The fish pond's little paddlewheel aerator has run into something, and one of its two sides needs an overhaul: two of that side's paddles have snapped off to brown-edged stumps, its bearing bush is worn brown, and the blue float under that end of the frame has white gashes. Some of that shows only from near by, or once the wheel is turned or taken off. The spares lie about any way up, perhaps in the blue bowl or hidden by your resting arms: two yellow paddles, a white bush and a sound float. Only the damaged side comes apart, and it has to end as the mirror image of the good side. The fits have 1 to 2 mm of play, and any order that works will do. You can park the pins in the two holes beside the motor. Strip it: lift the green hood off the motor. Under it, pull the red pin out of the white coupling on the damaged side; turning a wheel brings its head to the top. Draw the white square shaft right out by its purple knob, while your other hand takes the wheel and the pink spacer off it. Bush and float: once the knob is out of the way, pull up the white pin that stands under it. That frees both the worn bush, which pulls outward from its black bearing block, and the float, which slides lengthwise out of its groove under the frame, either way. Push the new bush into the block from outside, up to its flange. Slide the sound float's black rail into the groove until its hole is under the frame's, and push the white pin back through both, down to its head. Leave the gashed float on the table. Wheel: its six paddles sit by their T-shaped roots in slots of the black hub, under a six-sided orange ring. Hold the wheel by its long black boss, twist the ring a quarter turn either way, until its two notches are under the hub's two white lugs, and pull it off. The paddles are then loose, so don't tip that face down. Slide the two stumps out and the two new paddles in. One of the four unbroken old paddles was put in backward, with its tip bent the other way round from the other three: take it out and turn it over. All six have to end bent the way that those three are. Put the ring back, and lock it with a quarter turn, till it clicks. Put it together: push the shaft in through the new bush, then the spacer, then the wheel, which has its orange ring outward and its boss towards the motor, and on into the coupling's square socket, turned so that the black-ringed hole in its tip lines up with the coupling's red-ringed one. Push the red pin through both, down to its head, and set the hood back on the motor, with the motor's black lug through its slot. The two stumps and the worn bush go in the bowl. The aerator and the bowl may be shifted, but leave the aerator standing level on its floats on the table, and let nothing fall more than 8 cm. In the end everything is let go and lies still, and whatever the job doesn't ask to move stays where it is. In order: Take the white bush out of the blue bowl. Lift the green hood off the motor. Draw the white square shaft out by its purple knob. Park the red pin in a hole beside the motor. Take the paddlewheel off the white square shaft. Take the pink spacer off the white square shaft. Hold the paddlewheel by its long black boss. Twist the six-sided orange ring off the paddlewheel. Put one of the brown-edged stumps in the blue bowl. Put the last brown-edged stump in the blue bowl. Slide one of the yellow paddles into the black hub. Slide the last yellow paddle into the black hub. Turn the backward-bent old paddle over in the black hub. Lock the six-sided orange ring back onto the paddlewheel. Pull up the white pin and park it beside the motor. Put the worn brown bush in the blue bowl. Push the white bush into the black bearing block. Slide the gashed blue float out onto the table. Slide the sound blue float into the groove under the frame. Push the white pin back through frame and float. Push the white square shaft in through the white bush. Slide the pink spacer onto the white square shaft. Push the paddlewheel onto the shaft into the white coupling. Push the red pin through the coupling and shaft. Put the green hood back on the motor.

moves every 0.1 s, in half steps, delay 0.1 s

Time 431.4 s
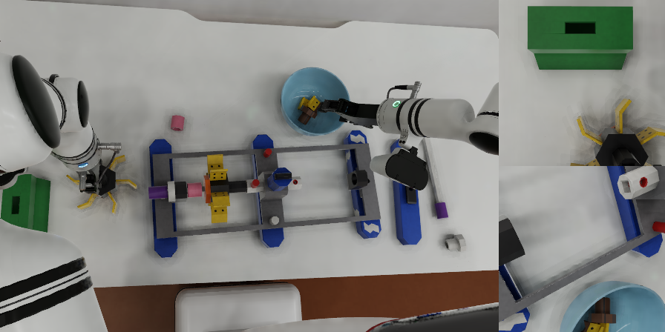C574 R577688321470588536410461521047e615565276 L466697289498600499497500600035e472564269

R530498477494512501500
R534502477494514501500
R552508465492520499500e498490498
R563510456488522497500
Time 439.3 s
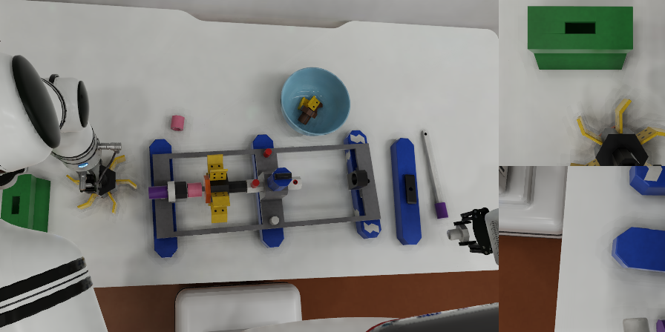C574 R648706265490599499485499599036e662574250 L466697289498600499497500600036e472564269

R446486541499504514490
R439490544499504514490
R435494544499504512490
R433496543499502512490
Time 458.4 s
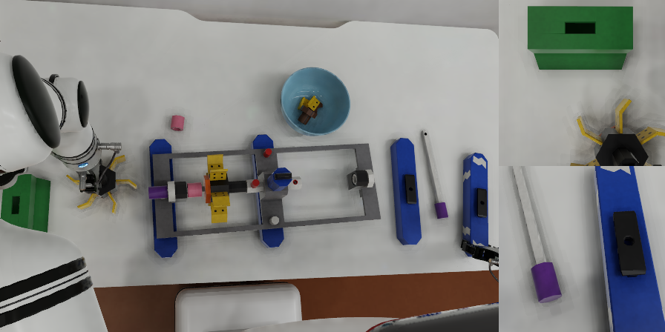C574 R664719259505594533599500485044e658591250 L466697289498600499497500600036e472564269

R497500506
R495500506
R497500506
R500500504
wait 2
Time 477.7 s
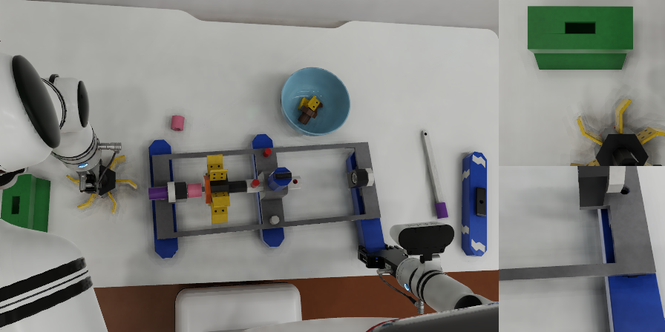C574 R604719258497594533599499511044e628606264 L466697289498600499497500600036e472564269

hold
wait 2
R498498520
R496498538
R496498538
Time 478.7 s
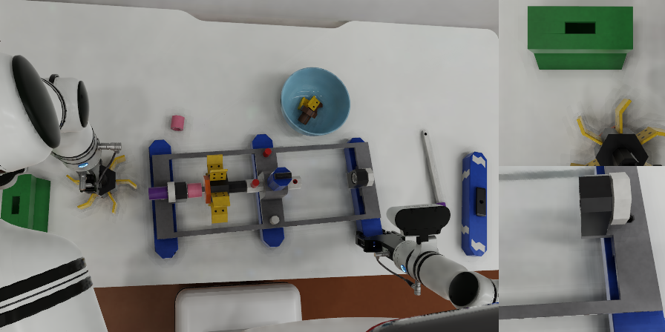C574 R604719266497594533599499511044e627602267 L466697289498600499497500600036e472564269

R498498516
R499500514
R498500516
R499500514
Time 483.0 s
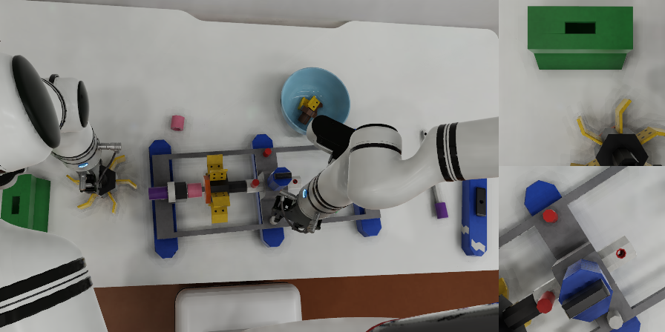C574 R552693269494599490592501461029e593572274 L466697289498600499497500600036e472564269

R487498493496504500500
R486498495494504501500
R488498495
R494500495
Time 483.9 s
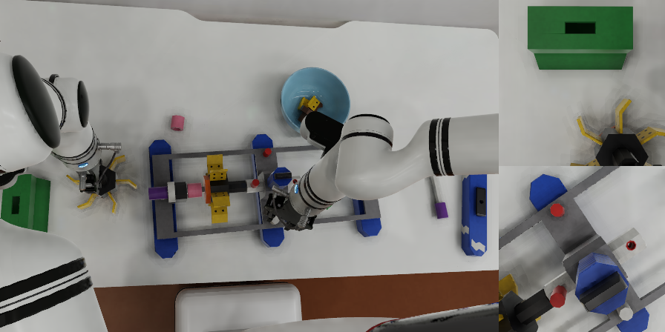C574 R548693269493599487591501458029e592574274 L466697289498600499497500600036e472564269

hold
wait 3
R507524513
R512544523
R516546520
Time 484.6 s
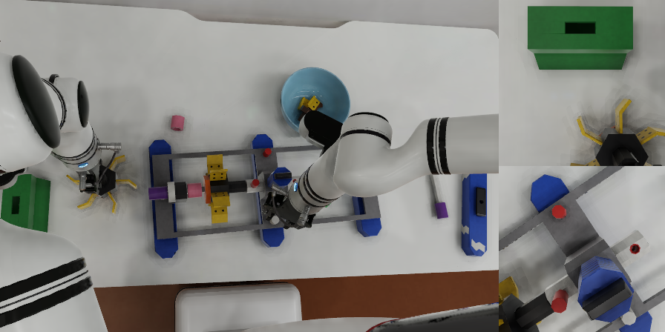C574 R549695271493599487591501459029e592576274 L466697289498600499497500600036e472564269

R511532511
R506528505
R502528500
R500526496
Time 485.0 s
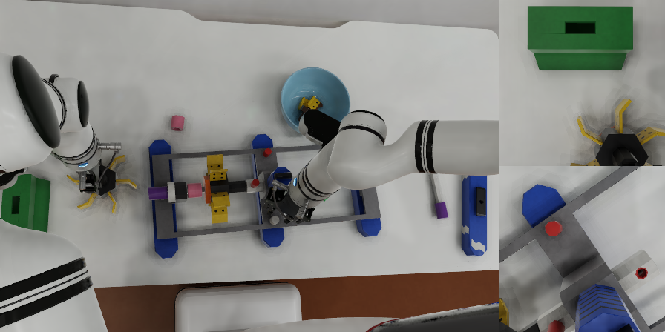C574 R550702273493599487591501458029e593583274 L466697289498600499497500600036e472564269

R500520498
R500518500
R500514502
R500514500
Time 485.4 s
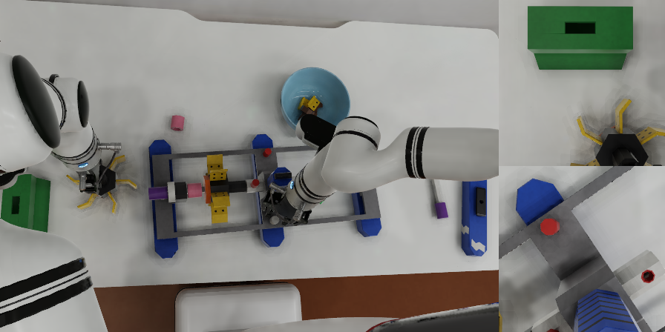C574 R550706273493599487591501458029e592587273 L466697289498600499497500600036e472564269

R502514498
R500514498
R500508500
hold
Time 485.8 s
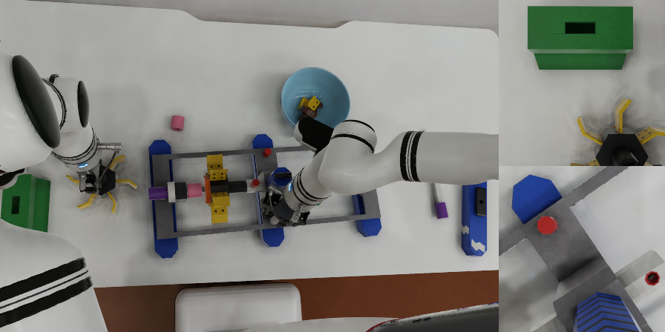C574 R550708272493599486591500458029e592589272 L466697289498600499497500600036e472564269

R502502502500500500494
R502502502500500500494
R500500500500500500488
R500500500500500500488
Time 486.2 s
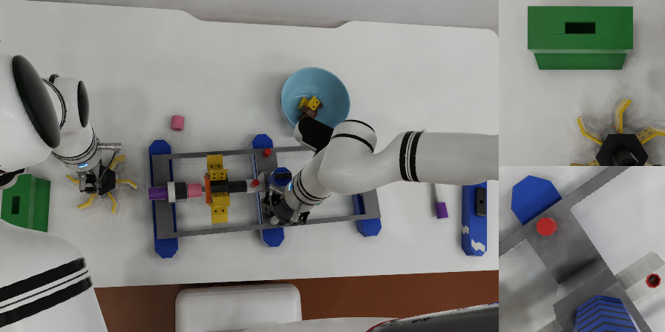C574 R550709272493599486591500458021e592589272 L466697289498600499497500600036e472564269

R500500500500500500489
R500500502500500500491
R500500502500500500494
R500500500500500500495
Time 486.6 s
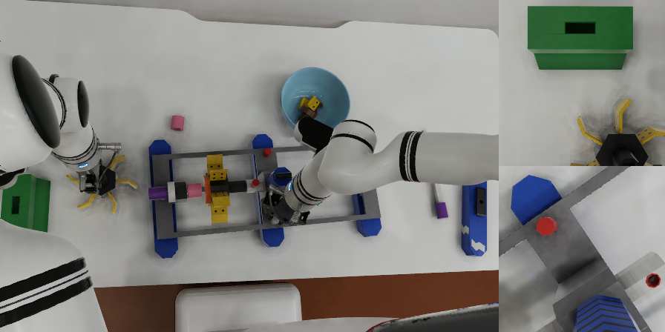C574 R550709272493599487591500458015e592589272 L466697289498600499497500600036e472564269

R500500498500500500504
hold
hold
hold
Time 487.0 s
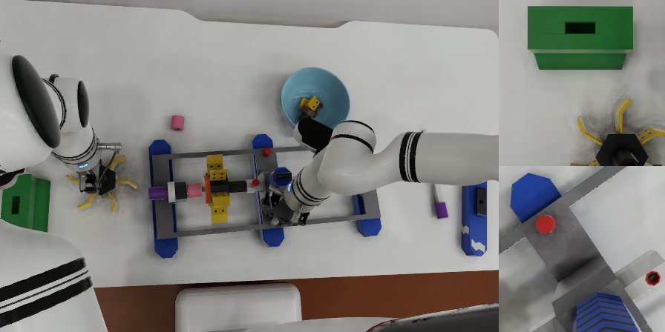C574 R550709272493599486591500458015e592588272 L466697289498600499497500600036e472564269

hold
R500484502
R500470502
R498462502
R500462502
R520444486500510500500
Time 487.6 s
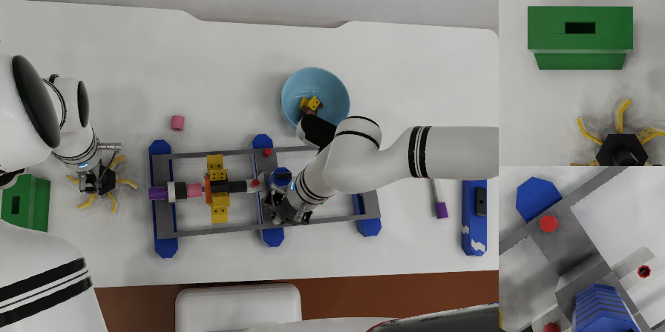C574 R550704272493599486591500458015e594584273 L466697289498600499497500600036e472564269

R541426472500518498500
R563424474504524498500
R572428481506530501500
R575448496504530502500e570432499
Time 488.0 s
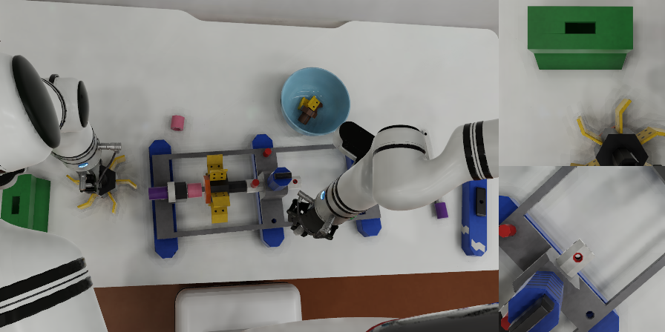C574 R562689264492599487581499442015e602568276 L466697289498600499497500600036e472564269

R565466515504528502500e573458497
R555480514502524500500
R557486516500526500500
R562488520500530502500
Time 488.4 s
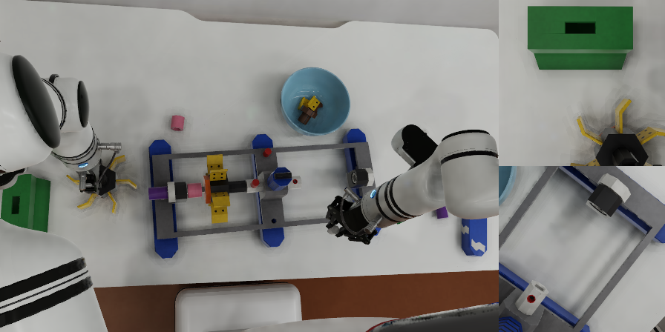C574 R573684265490599490571500429015e613560275 L466697289498600499497500600036e472564269

R558492520500526500500
R554494522500526502500
R560496526500530502500
R558498522500526500500
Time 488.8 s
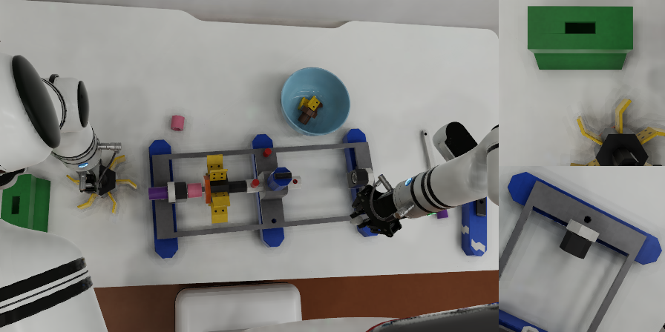C574 R584683270487599492556501417015e624557273 L466697289498600499497500600036e472564269

R551502527500526500500
R557506534500532502500
R551506529500528500500e554512481
R543514533500526500500
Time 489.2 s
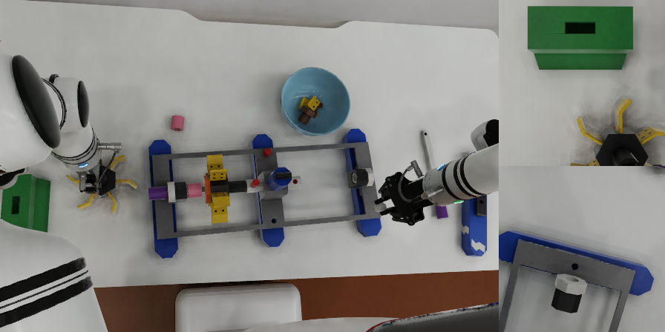C574 R595683275486599495539501408015e635557270 L466697289498600499497500600036e472564269

R542524544500528502500
R542526540498528502500
R526532539498524502500
R514540540498520502500
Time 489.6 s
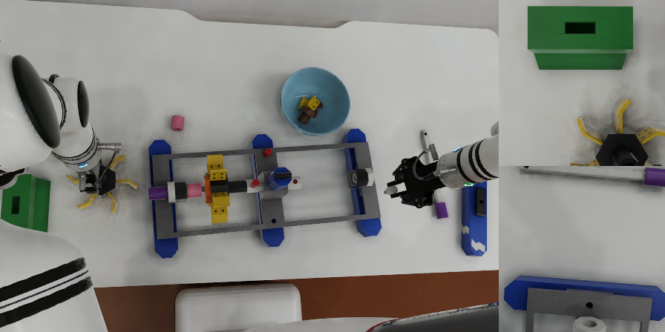C574 R603688285484599498523502403015e641563267 L466697289498600499497500600036e472564269

R505540535496516502500
R504534524496512502500
R499520512498508502500
R498520502
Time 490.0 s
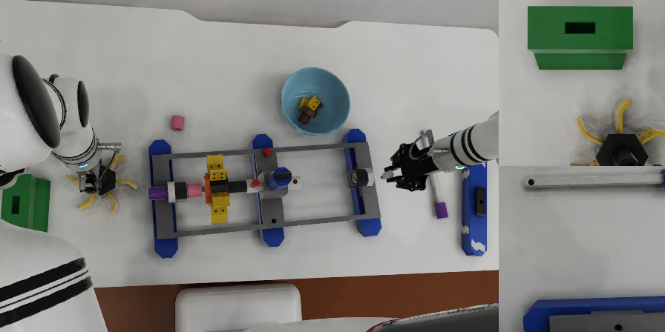C574 R605694292483599499513501401015e642571268 L466697289498600499497500600036e472564269

R494522501
R492524501
R492520501500502500500
R494516499
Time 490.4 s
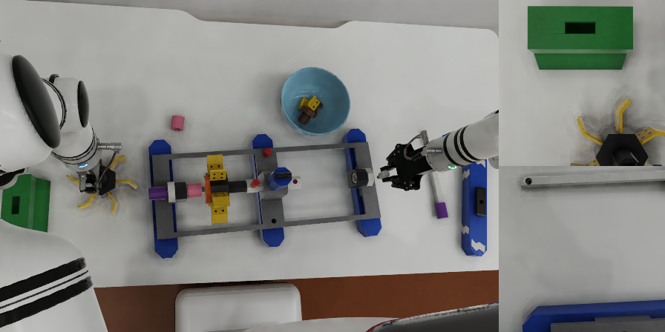C574 R605698293483599499511501401015e640575269 L466697289498600499497500600036e472564269

R496514500
R496516502498502500500
R496516502
R494510497
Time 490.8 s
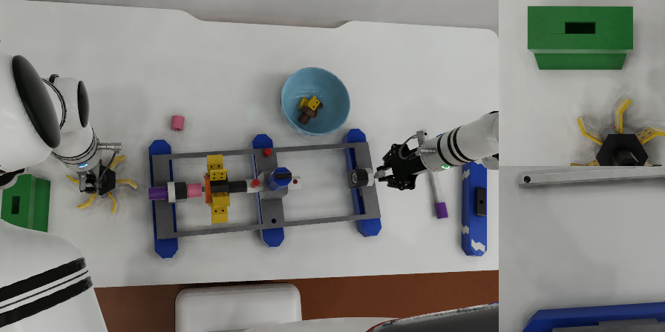C574 R604701294484599499510501401015e639577270 L466697289498600499497500600036e472564269

R496504496
hold
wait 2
R492506497500500504500
R484512496
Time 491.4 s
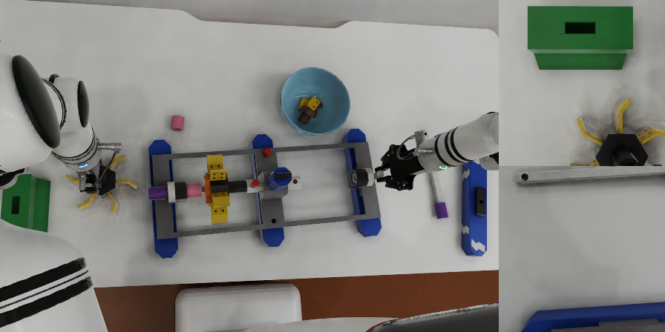C574 R604702294483599499510500401015e639578270 L466697289498600499497500600036e472564269

R490510495
R494504497
R500504500
R500506500
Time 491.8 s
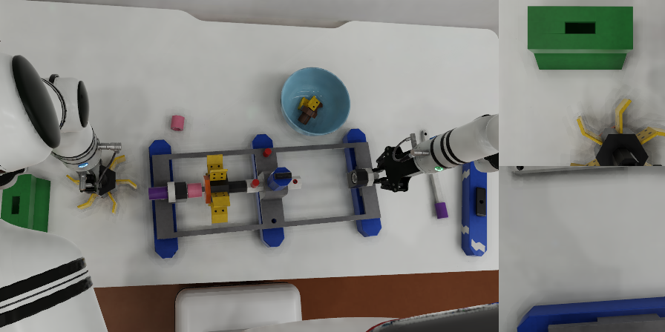C574 R602704293482598498510500400015e639580270 L466697289498600499497500600036e472564269

R502508500
R502508500
R500506500
R498506500
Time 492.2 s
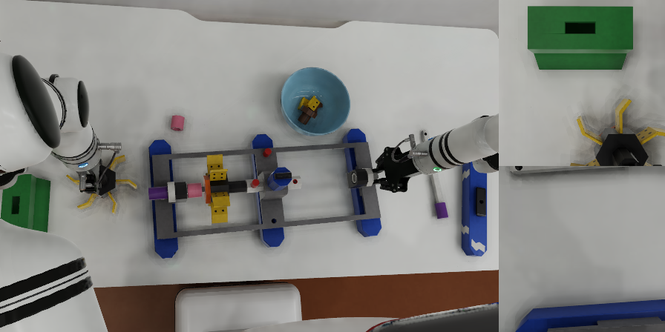C574 R602705293482598498510500400015e638581270 L466697289498600499497500600036e472564269

R498510500
R500514500
R498512500
R498512500
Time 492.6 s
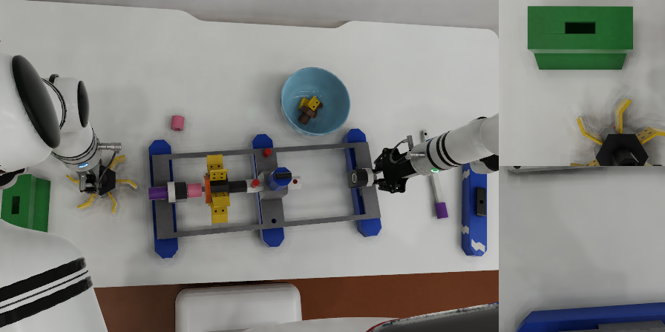C574 R602707293482598499510500400015e638583269 L466697289498600499497500600036e472564269

R498514500
R498510498
R498504498
hold
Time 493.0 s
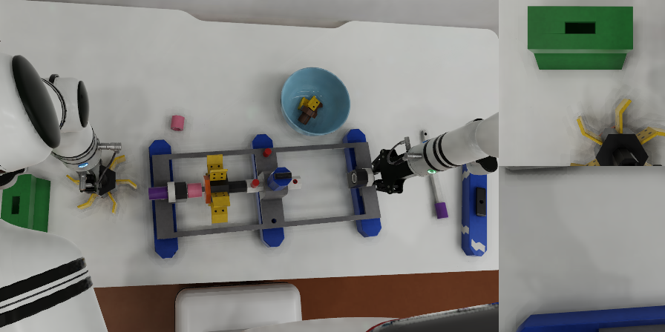C574 R602709293482598499510500400015e637585269 L466697289498600499497500600036e472564269

hold
hold
R500500500500500502514
R500500500500500502511
R500500500500502500507
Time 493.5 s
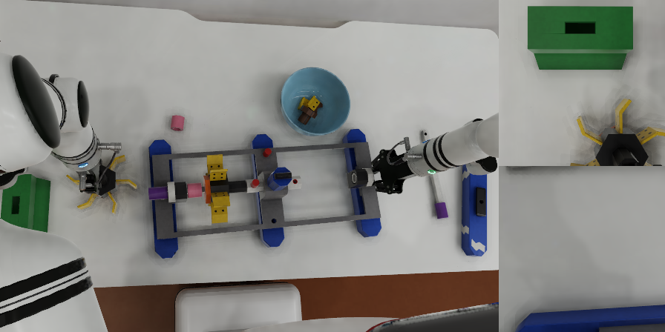C574 R602709293481598498510500401022e638585269 L466697289498600499497500600036e472564269

hold
hold
hold
hold
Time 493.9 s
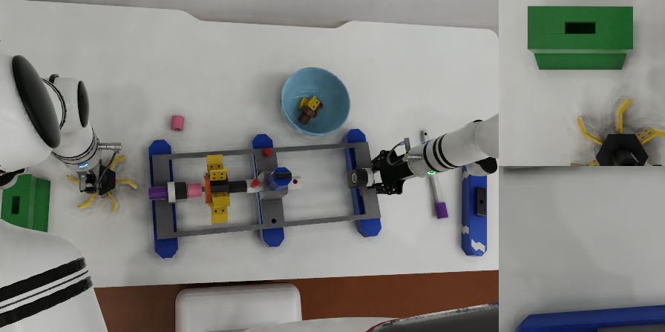C574 R602709293481598498510500400026e638584269 L466697289498600499497500600036e472564269

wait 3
R508470501 L515500512504488496505
R516442500500496500500 L528500523511476493505
R518444504 L528500523511478493500
R526470497504482498500 L532498525511476491500
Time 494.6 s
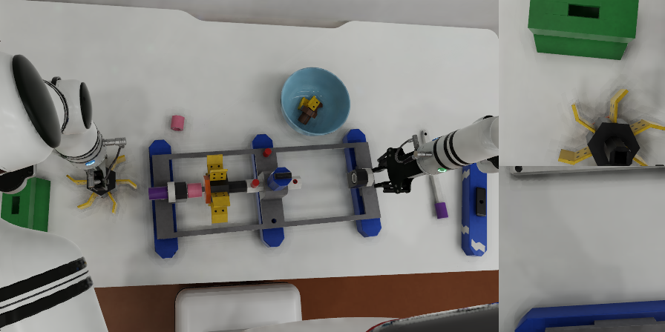C574 R603702293481598498511500401026e640580269 L470697292501600504487497599040e472564269

R536488484506468497500 L539498534513468489500
R544498478507466495500 L543498537515466489500
R545504476507464495500 L544500537515468489500
R543508476507464495510 L547500535513466489500
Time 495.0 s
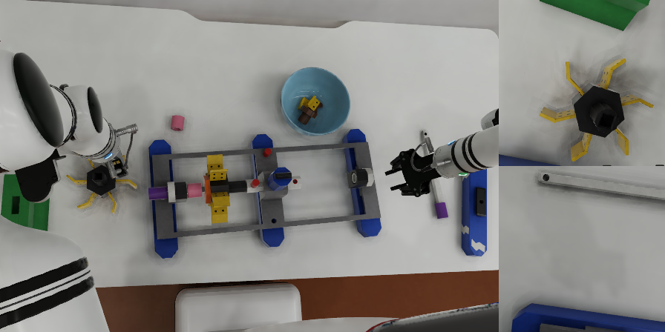C574 R610699290484599499533504406026e645575266 L477697299506599514464489593040e473564269

R543508476507464495510 L543500533513466489500
R540508478504464496507e530506479 L543502533513468489500
R542508478504464496500e530506477 L541504530513468487500
R545510472505464494500 L541506530513468487500
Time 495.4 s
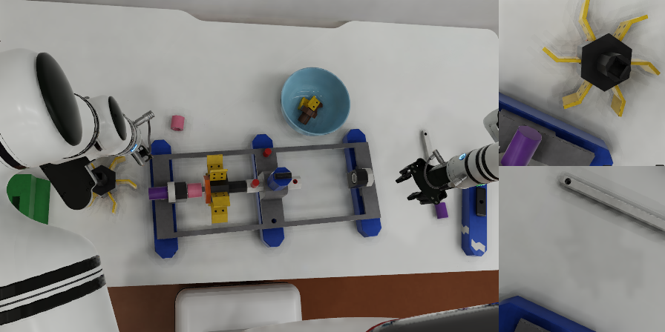C574 R618701287487599500558508419035e649575263 L485696306509596526441484579040e475565270

R543508472505464494500 L536508524514466485500
R541506476504464496500 L534510522514466485500
R543508476505464494500 L528512519512466485500
R543508474505466494500 L528514519510468483500
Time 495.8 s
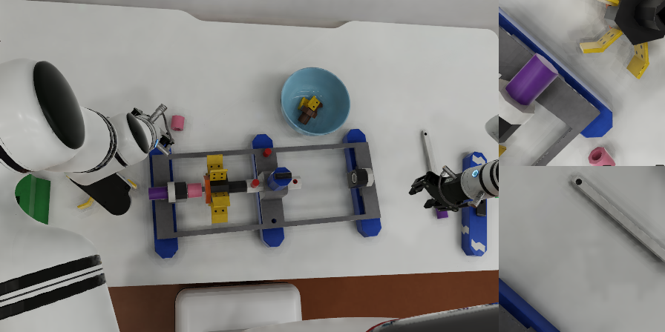C574 R626702282490600501579508439035e653574260 L493697312511592538422484560040e474570270

R539508476504464496500 L524518517510468481500
R541508476503464494500 L518520516512468481500
R541508474503464494500 L517520514512468479500
R539508476503464494500e520502478 L517520512510468479500
